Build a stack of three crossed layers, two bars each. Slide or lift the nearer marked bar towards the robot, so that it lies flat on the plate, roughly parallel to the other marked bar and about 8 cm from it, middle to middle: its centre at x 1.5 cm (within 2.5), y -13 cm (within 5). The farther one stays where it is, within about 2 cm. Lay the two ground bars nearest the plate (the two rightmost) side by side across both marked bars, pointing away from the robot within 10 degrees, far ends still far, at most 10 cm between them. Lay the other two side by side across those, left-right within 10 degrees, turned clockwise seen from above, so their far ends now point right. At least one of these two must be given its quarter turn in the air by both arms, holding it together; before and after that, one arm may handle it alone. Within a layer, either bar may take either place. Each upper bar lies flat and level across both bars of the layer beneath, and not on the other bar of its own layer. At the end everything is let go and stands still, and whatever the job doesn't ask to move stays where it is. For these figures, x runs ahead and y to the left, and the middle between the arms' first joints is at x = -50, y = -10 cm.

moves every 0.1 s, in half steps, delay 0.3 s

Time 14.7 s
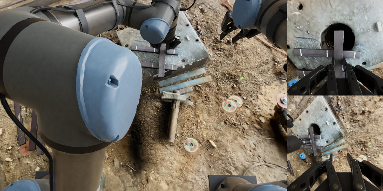C567 R573643363474597504596526488044 L520682377500600500600500492025

L500500500500498500512
L500500500500500500512
L500500500500500500508
hold
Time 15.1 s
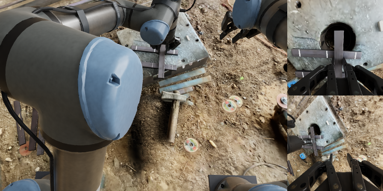C567 R573643363474597504596526488044 L520683377500600500600500493027

hold
hold
L500484500
L500470500
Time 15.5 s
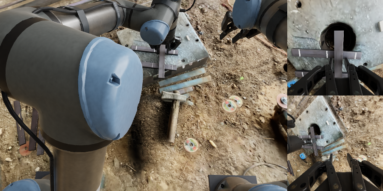C567 R573643363474597504596526488044 L520683377500600500600500493037

L489440494
L479424487500498500500
L441440465500496500500
L415470446497494500500
L383496426497492500500
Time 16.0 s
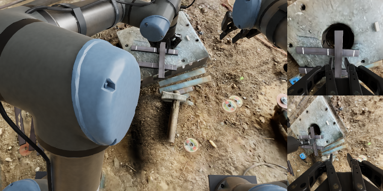C567 R573643363474597504596526488044 L520676376500600499600500493037

L375500421497492500500
L365506416497492500500
L365506416497494500500
L366506415499494499500
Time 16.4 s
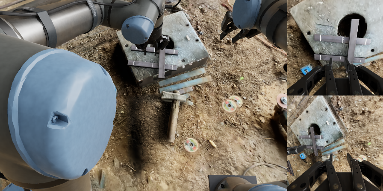C567 R573643363474597504596526488044 L504671366500600498600500497037

L366506415499494499500
L366506415499494499500
L366508415497494500500
L366508415499494501500
